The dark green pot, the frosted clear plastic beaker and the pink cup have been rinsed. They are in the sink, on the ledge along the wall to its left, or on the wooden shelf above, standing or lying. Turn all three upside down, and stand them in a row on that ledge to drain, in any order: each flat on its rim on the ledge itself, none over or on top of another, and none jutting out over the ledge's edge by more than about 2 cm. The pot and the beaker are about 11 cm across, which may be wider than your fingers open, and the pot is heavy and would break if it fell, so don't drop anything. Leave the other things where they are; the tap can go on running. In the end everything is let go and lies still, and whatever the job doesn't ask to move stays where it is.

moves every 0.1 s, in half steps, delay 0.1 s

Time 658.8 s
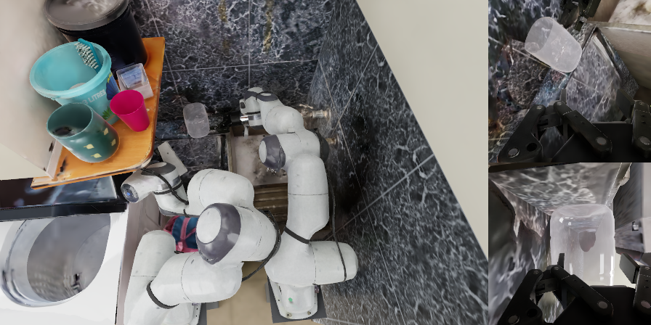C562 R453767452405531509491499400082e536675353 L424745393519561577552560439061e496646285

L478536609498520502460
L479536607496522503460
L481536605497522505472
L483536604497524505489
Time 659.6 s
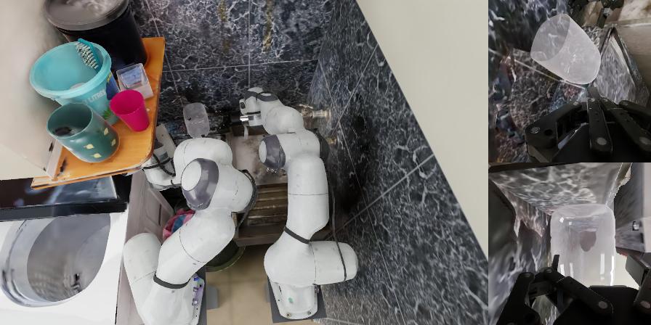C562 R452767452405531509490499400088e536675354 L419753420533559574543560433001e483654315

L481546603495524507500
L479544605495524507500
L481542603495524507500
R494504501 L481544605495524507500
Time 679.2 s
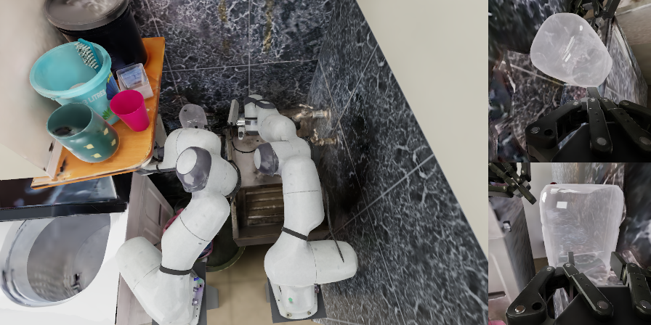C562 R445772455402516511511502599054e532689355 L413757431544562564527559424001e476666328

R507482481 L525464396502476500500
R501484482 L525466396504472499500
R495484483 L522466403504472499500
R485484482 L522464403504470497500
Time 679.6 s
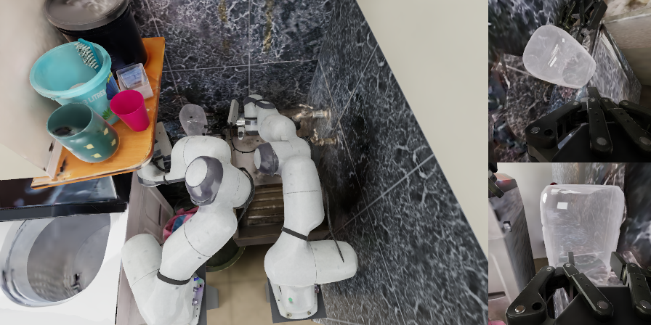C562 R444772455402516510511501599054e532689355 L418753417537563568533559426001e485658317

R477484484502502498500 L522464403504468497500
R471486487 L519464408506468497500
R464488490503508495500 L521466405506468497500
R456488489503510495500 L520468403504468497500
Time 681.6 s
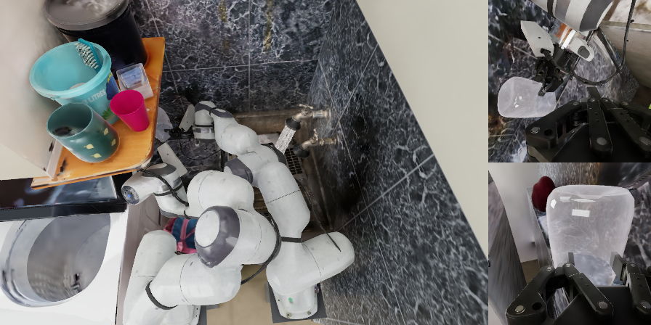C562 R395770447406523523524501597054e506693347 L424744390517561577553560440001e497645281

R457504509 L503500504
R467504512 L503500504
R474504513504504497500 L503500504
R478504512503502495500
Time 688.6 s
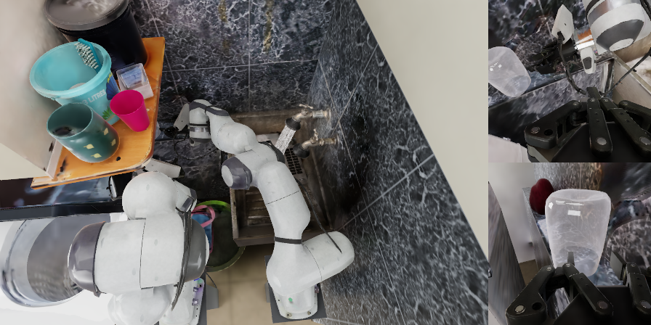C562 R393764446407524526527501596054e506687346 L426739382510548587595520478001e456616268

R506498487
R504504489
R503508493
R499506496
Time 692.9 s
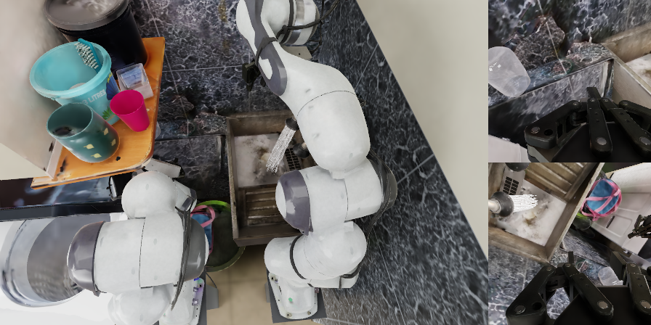C562 R507661406479598493419479445054e541616296 L426739382511548587595520478001e456616269

R495500505
R497502505
hold
hold
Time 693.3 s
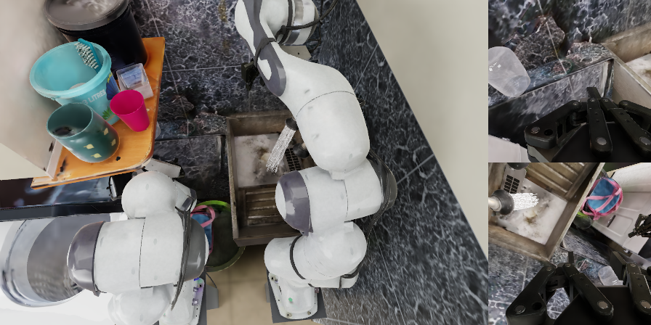C562 R506661406479598494419479445054e540616296 L426739382511548587595520477001e456616269

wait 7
R465490498502492502500e495502505
R371460481511472504500e482502503
R243414442524440510500e463502498
R267420444522446509500e467502497
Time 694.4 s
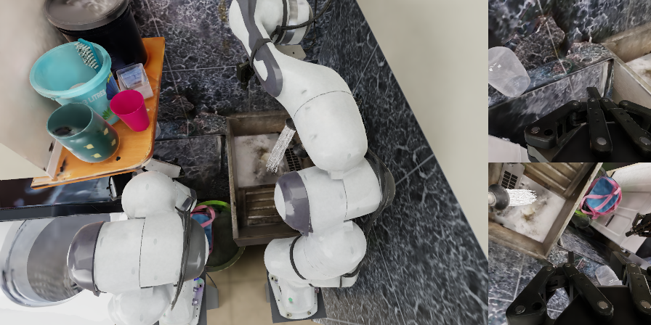C562 R498659406479598495423480439054e539616295 L426739382511548587595520477001e456616269

R192386381531424515500e455502487
R296418410520446513500e470502491
R232384340528424522500e461502484
R315416379519444517500e474502490
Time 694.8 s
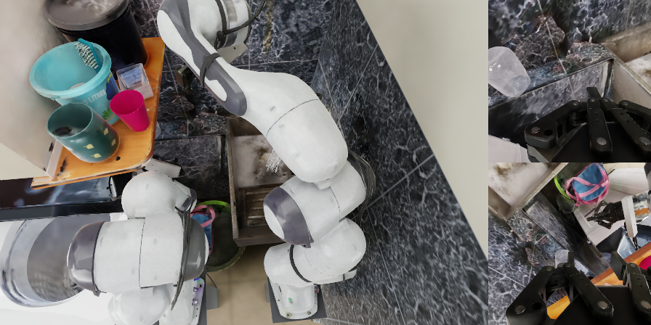C562 R451643388473596501451487414054e532616293 L426739382511548587595520477001e456616269

R259380295524424524500e464502482
R334414345515444520500e476502488
R311388278518430525500e473502482
R377422346512450520500e482502491
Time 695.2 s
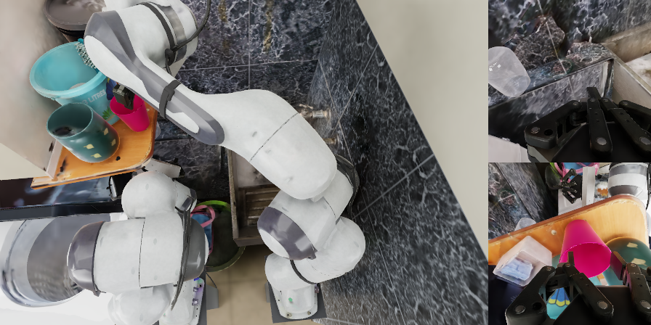C562 R423630363465594502478493403054e528616290 L426739382511548587595520477001e456616269

R376410314512444522500e482502487
R407426343510452521500e487502492
R439448393505464515500e489502498
R468470444502478510500
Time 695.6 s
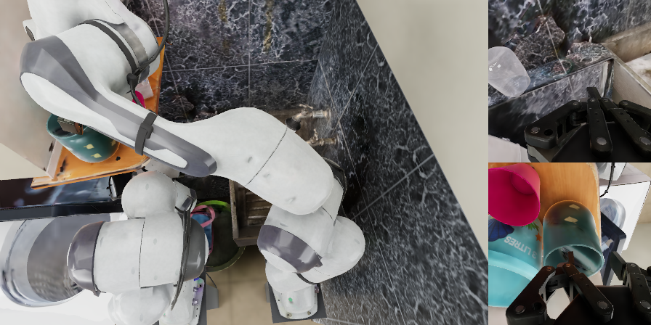C562 R405617336456590499502500400054e525616286 L426739382511548587595520477001e456616269

R490490488499486504500
R499496506498490502500
R499498506498492502500
R500498500498492502500
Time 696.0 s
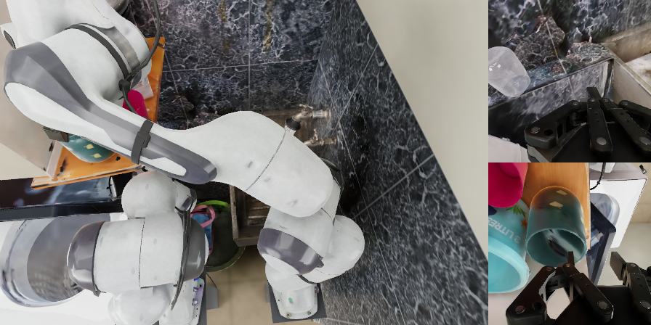C562 R402615332454589497506500400054e525616286 L426739382511548587595520477001e456616269

R501498496498494502500
R501498494
R500498490
R501498492
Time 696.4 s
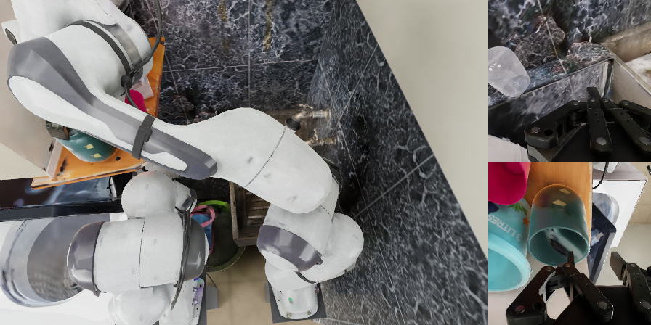C562 R402615333453588496509501400054e524616287 L426739382511548587595520477001e456616269

R501500494
R504500497
R504502499
R504502499
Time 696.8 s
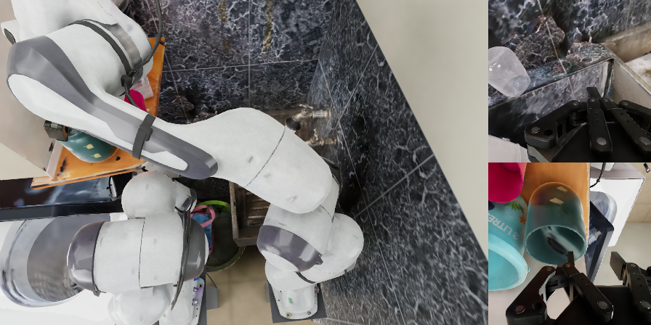C562 R402615332453588495510500400054e525616287 L426739382511548587595520477001e456616269

R504502499
R504502499
R504502499
R504502499
R504502499
R504502499
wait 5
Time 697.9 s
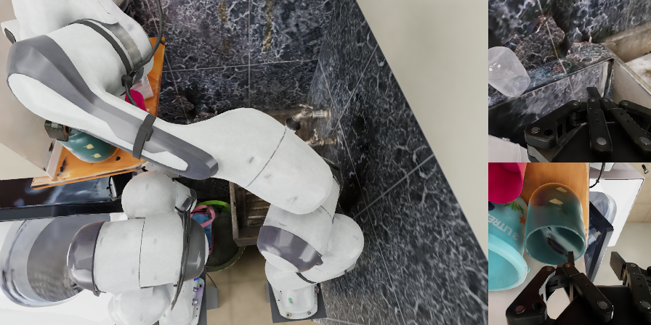C562 R402615332453588495510500400054e525616287 L426739382511548587595520477001e456616269

hold
hold
hold
hold
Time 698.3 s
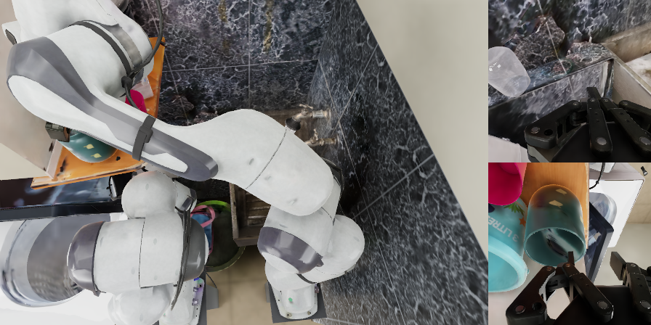C562 R402615332453588495509500400054e525616286 L426739382511548587595520477001e456616269

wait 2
R488520502
R476544504
R470558503
R470562503
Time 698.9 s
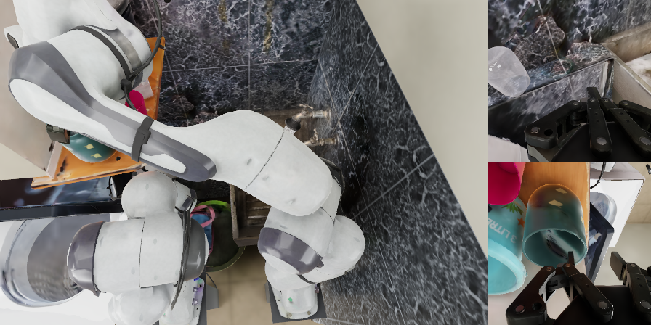C562 R401618332453588495510499400054e525616286 L426739382511548587595520477001e456616269

R480542499
R481534497
R483526497
R483524495
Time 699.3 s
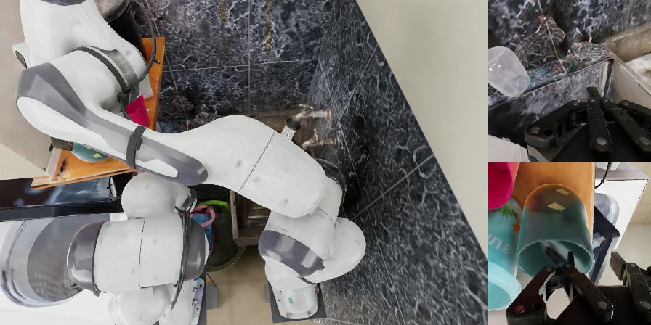C562 R398626332454588495509499400054e525616285 L426739382511548587595520477001e456616269

R485516494
R487514492
R485512492
R484512490
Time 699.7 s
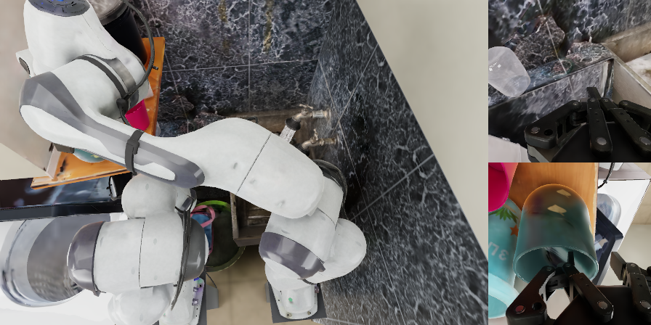C562 R396629333454589495509499400054e525616284 L426739382511548587595520477001e456616269

R482514491
R482514489
R482512487
R484506487
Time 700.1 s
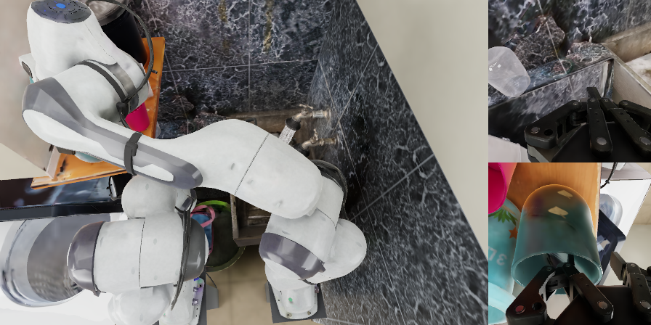C562 R396631333454589495508499400054e526616284 L426739382511548587595520477001e456616269

R486500486
R487496486502498502460
R487494486502498502460
R487496486502498502460
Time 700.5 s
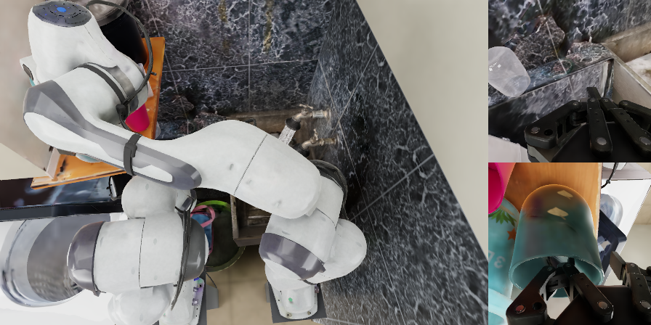C562 R395632333454589495508499400045e525616284 L426739382511548587595520477001e456616269

R490496489500498500464
R493498495500500500479
R496500499500500500487
R496500499500500500490
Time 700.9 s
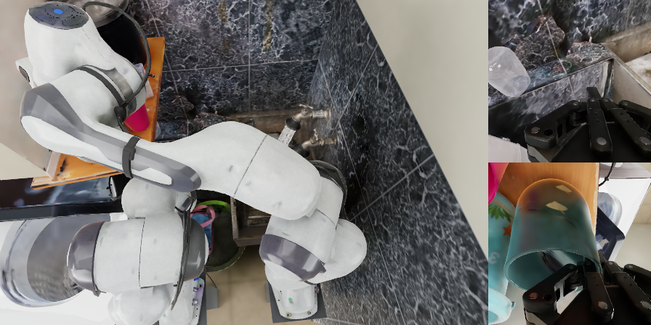C562 R394632332453588495509500400010e525616284 L426739382511548587595520477001e456616269

R496500499500500500490
R496500499500500500490
hold
hold
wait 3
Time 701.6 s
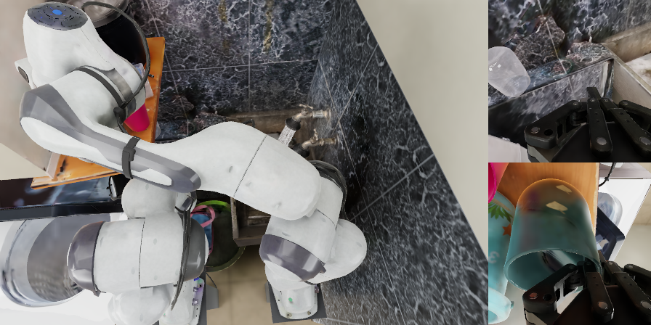C562 R394632332453588496509500400010e525616284 L426739382511548587595520477001e456616269

hold
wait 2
R501488492
R503478483
R510466474
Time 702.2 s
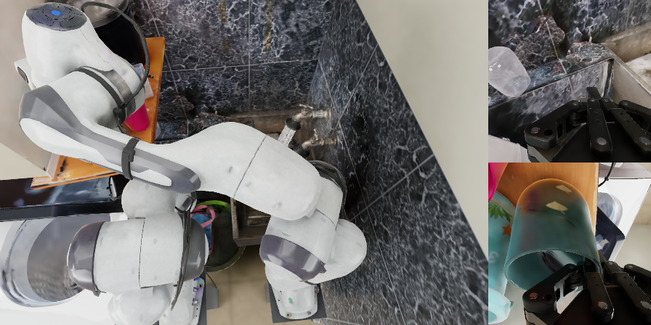C562 R394632331453588496509500400010e525616284 L426739382511548587595520477001e456616269

R517452471
R530436473
R538420475
R536428486
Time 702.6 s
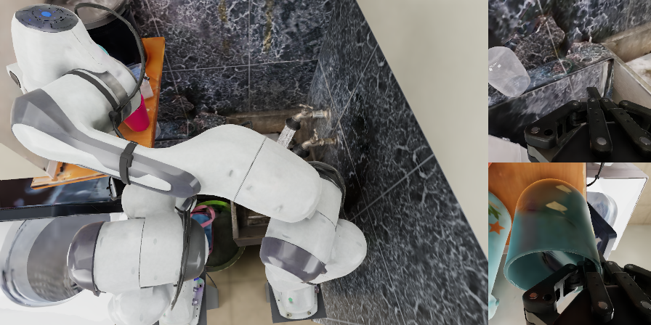C562 R394630326454589494510498400010e525615283 L426739382511548587595520477001e456616269

R531442491
R526458496
R522468500
R522472500
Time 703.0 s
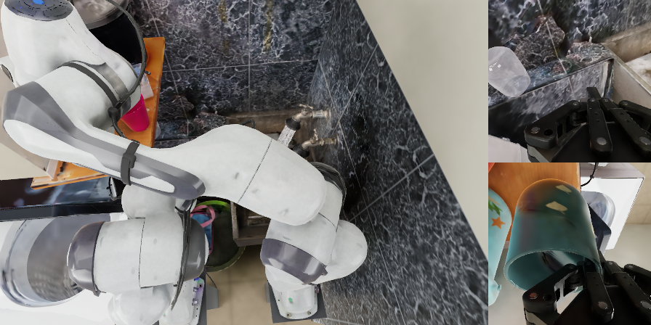C562 R395625325454589495510499400010e525615282 L426739382511548587595520477001e456616269

R520472501
R520472501
R516478501
R513488504
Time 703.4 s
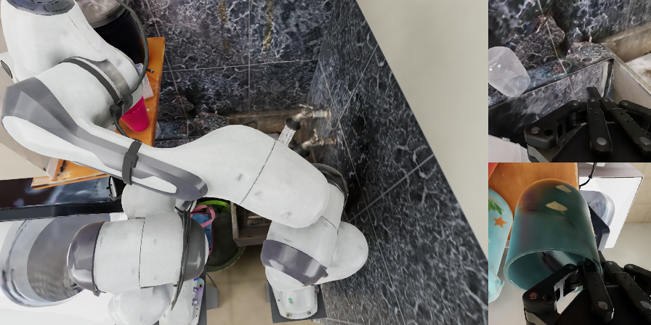C562 R397623325453588495509499400010e526615282 L426739382511548587595520477001e456616269

R505498503
R501504504
R496508503
R496508503
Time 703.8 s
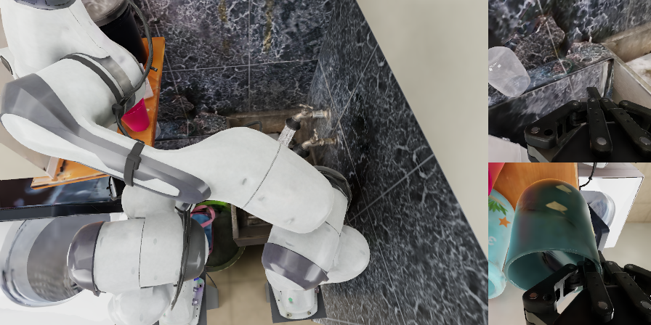C562 R399621325453588496509500400010e526615280 L426739382511548587595520477001e456616269

R496508501
R496506501
R496504501
R496502501
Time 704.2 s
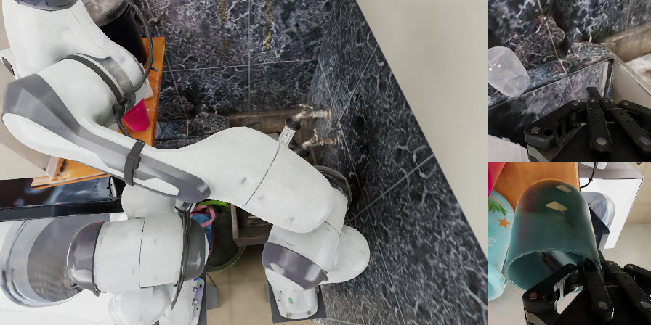C562 R399622325454588495509500400010e526615280 L426739382511548587595520477001e456616269

R494500501
R494498501
R494498501
R523488492
R550478484
R556478484
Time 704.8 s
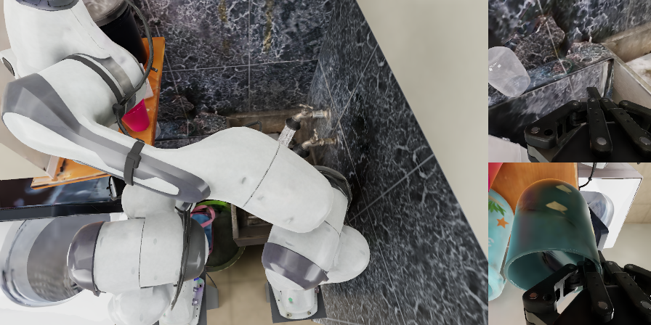C562 R399621324452588493511498401010e527615279 L426739382511548587595520477001e456616269

R583480488506504497490
R600486489505504495490
R604490491505504495490
R610498502505504495490
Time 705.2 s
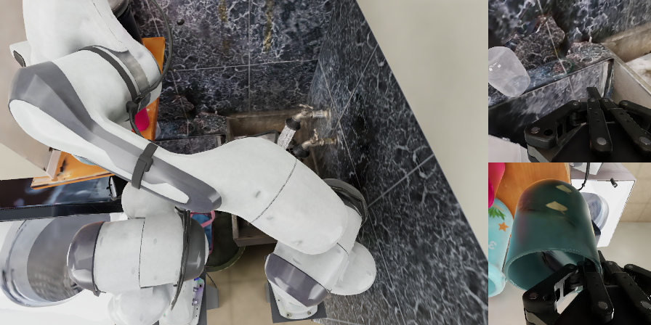C562 R407618323452587493511498401010e530614273 L426739382511548587595520477001e456616269

R613502509504506497490
R614506515
R587508512
R583514521
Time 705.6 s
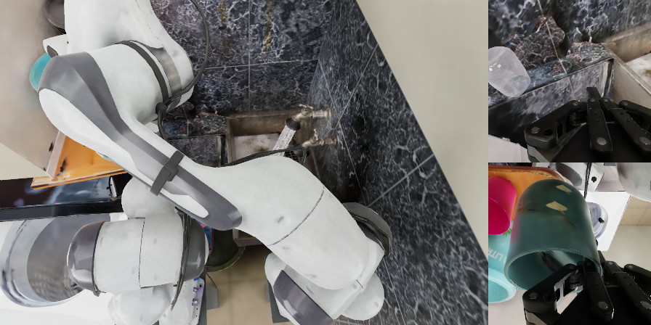C562 R421616325452588494511499401010e535614263 L426739382511548587595520477001e456616269

R580520527
R587524538
R572520531
R572520532
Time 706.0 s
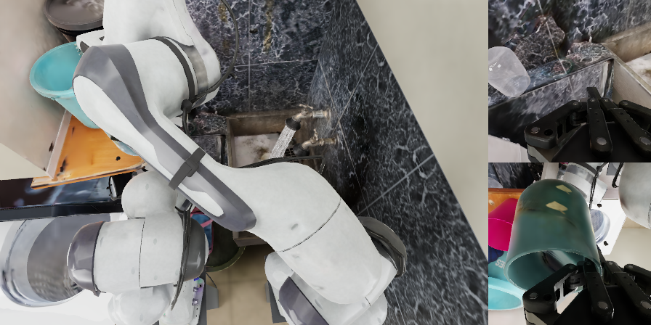C562 R431619330453588495510500400010e538615259 L426739382511548587595520477001e456616269

R573522534
R580526541
R566522530
R564526534
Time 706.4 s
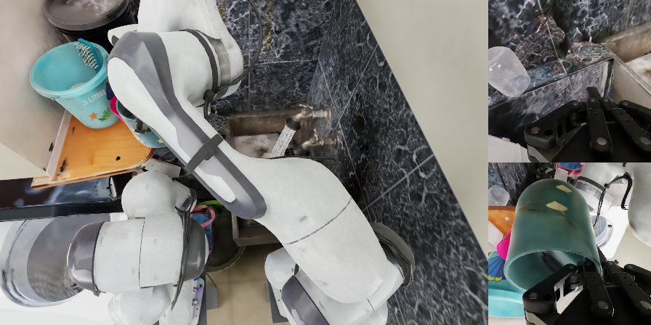C562 R440622338453588496509500400010e539615258 L426739382511548587595520477001e456616269

R563532534
R567538539
R566548546
R563556548496500501490
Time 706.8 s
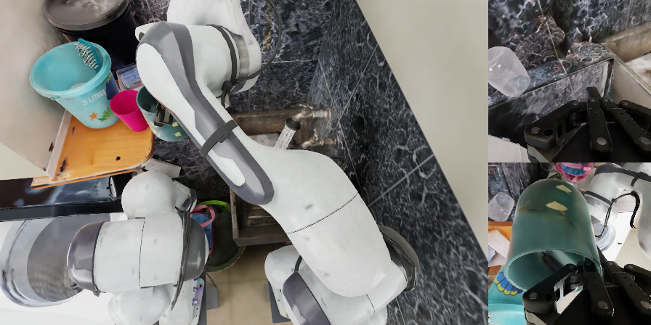C562 R449627346453588495510500400010e540615258 L426739382511548587595520477001e456616269

R557560547
R544566547
R534570547
R528574548
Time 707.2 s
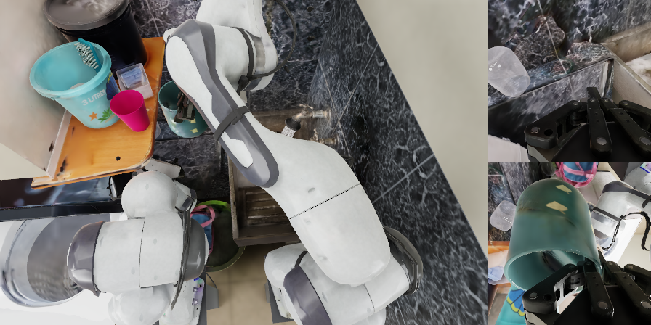C562 R456635354453588494510499400010e541615258 L426739382511548587595520477001e456616269

R517556532
R514558534
R510562537
R512572547
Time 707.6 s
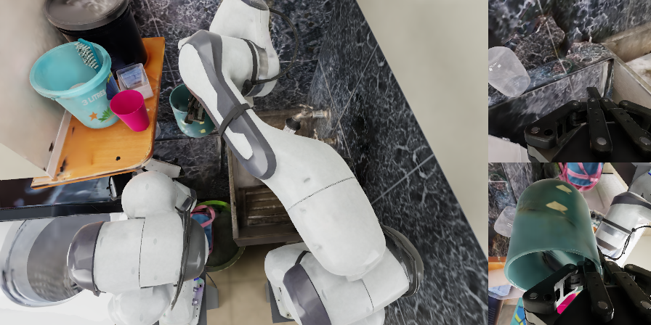C562 R460645361452588495509500400010e541614259 L426739382511548587595520477001e456616269

R509560539
R509564541
R509566543496498499490
R510574547
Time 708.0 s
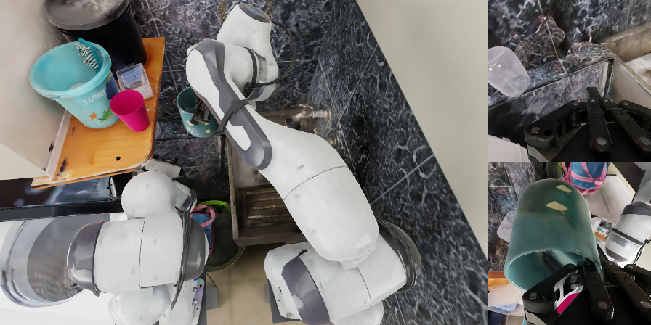C562 R461654367452588495508499400010e540614261 L426739382511548587595520477001e456616269

R508560537
R505564540496498499490
R503566540
R502572546
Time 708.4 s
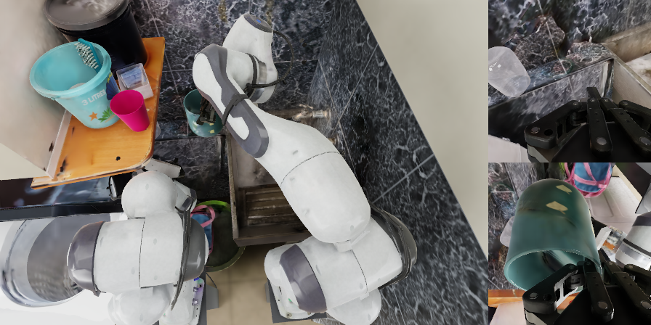C562 R463663373452587495508499400010e540613266 L426739382511548587595520477001e456616269

R502558534
R498562537496498499490
R496566539
R495574545
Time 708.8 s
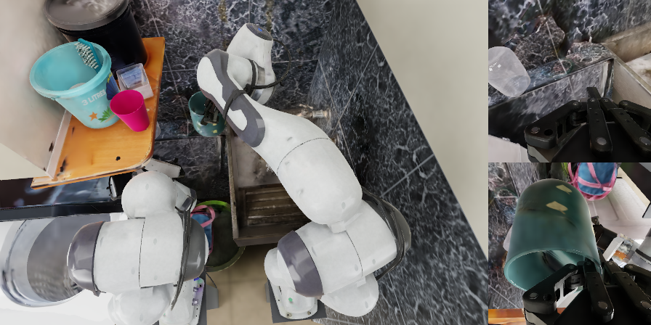C562 R464673380451587495507499400010e539613272 L426739382511548587595520477001e456616269

R493560534
R492564536494496499490
R488566538496496499490
R485572545496496499490
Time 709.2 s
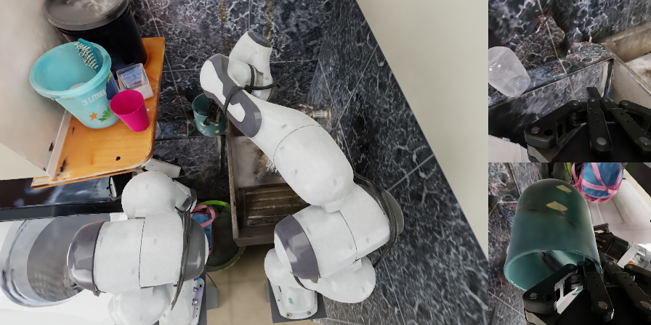C562 R464682387451587495507498400010e538613278 L426739382511548587595520477001e456616269

R486558535496496499490
R482562536496494499490
R476562540496494499490
R473568547496494501490
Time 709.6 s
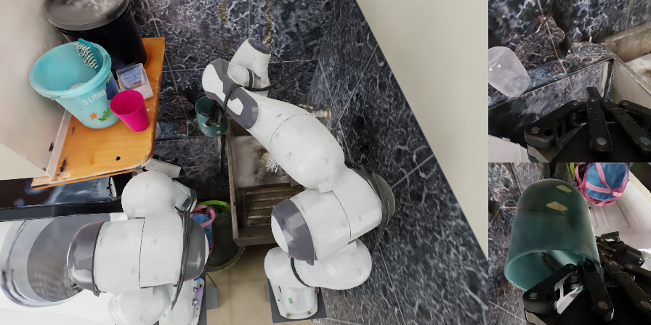C562 R465692393451587495506498400010e537614286 L426739382511548587595520477001e456616269

R472552539496494499490
R466556542496494499490
R463560545496494499490
R460566549496494499490
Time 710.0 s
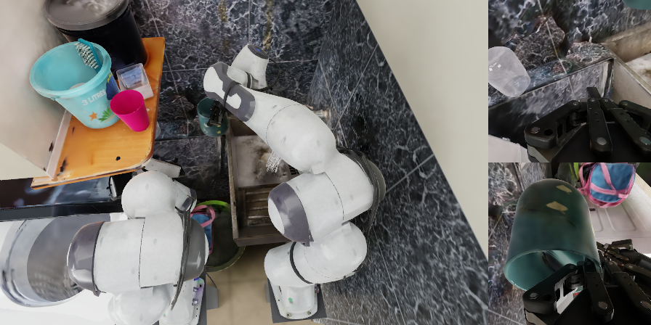C562 R463702400450587495506497400010e536616294 L426739382511548587595520478001e456616269

R464554537496494499490
R462560539496492499490
R461564543497492496490
R457570548497492496490
